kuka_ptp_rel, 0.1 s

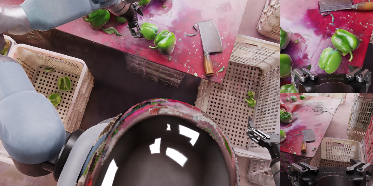R joints -111 77 71 136 17 -32 -39, 294 -325 565, 77 22 -60, 28 -96 0, 104. L joints -4 -37 54 -87 -38 37 36, 511 179 435, 18 -39 -90, -91 -41 -1, 96. Camera 63 26 1431, 18 7 -98, 35 -94 0

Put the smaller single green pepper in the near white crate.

L: PTP_REL {A1 0.36, A2 -0.82, A3 0.18, A4 0.94, A5 0.14, A6 -0.49, A7 -0.19}
L: GRIP(89.5)
